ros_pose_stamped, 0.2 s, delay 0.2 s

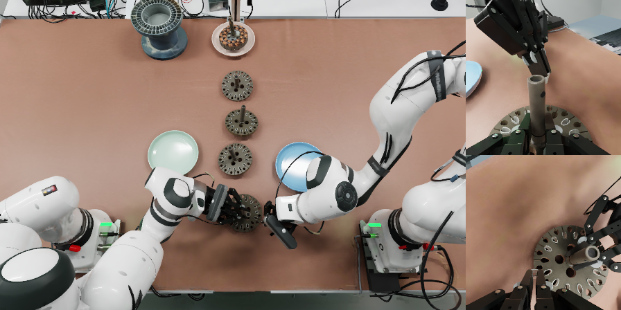R 18 -93 80, -7 45 -89, 69 66 28, 8. L 50 -20 56, -24 -83 -50, -92 36 -15, 18. Camera -93 25 1043, 34 0 -94, 0 -100 0
right_pose: {position: {x: 0.0177, y: -0.0928, z: 0.0799}, orientation: {x: -0.356, y: -0.905, z: -0.202, w: 0.117}}
right_gripper: {position: 0.0080}
left_pose: {position: {x: 0.0504, y: -0.0196, z: 0.0560}, orientation: {x: 0.460, y: -0.735, z: 0.332, w: 0.371}}
left_gripper: {position: 0.0179}

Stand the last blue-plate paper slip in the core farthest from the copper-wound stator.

right_pose: {position: {x: 0.0168, y: -0.0654, z: 0.0646}, orientation: {x: -0.353, y: -0.896, z: -0.223, w: 0.151}}
right_gripper: {position: 0.0000}
left_gripper: {position: 0.0001}
